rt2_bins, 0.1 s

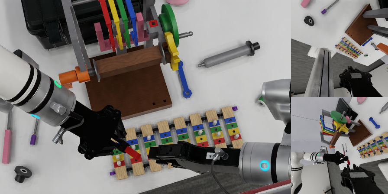R 220 12 209, 38 77 -51, -25 -44 -86, 22. L 261 68 177, -37 -51 -77, 64 -75 19, 4. Camera 110 69 822, 32 -9 -94, -27 -96 0

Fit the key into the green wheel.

0 128 128 128 128 128 128 161 128 128 128 128 128 127 255
